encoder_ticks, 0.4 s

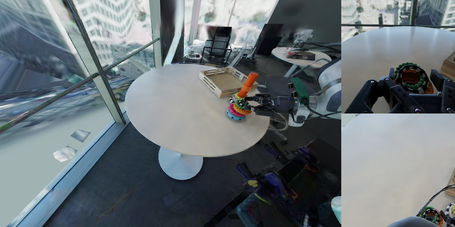R joints -18 15 -9 -154 112 109 14, 481 -23 100, 77 58 -27, 60 -80 0, 71. Camera 279 510 466, 60 -34 -72, -47 -88 2
1840,2215,1943,298,3327,3284,2206,71

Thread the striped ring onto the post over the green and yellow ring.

1836,2216,1944,301,3320,3282,2207,45
